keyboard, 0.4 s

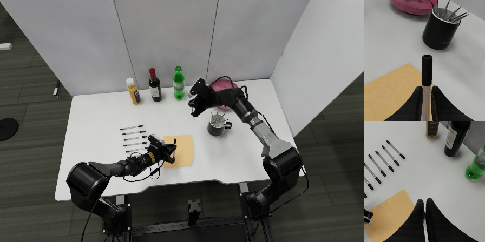R 26 757 507, -62 71 34, 51 3 86, 2. L -57 938 390, 67 48 57, 73 -25 -64, 8. Camera 1063, -1 87 49, 100 2 0

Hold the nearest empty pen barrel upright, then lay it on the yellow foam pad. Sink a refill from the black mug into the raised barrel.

R> a25 r4 s23 q5 j10 x2 L> d7 r8 w16 k1 q1 l7 x8
